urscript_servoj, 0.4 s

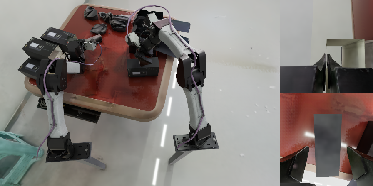R joints 20 130 125 -66 -34 -64, 446 -76 147, 5 62 -78, 100 -3 5, 87. L joints -5 138 84 55 -16 92, 639 333 148, 98 19 1, 0 3 -100, 2. Camera -166 -35 861, 48 -2 -88, -8 -100 -2
servoj([0.3458, 2.2760, 2.1848, -1.1576, -0.6021, -1.1168]) # right
rq_move(0) # right
servoj([-0.0936, 2.4123, 1.4576, 0.9614, -0.2842, 1.5975]) # left
rq_move(250) # left

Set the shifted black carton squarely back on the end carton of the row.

servoj([-0.0340, 2.4153, 1.5297, 0.8952, -0.2284, 1.5975]) # left
rq_move(255) # left
